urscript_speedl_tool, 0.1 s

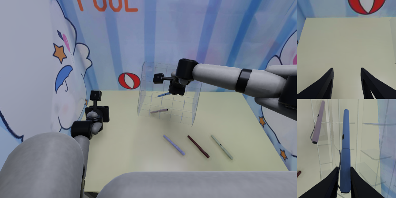R 127 489 524, -3 93 36, 22 -34 91, 16. L -223 562 473, 4 55 83, 100 0 -4, 39. Base. Camera 701, 0 72 70, 100 0 0

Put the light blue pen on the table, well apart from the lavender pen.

speedl(in_tool([-0.078, 0.012, -0.116, 0.01, -0.02, 0.01]), a=5) # right
rq_move(255) # right
speedl(in_tool([0.000, 0.000, 0.000, 0.00, 0.00, 0.00]), a=5) # left
rq_move(141) # left
set_base([0.000, 0.000, 0.00])
